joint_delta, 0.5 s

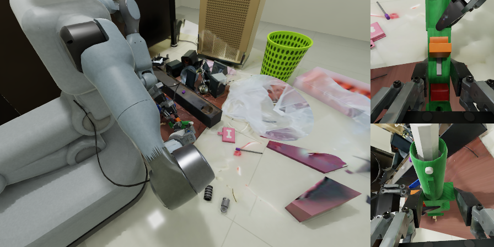R joints -63 25 -39 102 100 21 -15, 306 -142 165, 65 61 -44, 6 -63 -78, 43. L joints -12 -69 117 -92 -66 -24 -9, 307 -99 142, 9 -81 -58, -99 -10 0, 26. Camera -97 -660 893, 43 53 -74, 77 -63 0

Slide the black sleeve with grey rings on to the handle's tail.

R499496500502505496498526 L500500500501500500500474
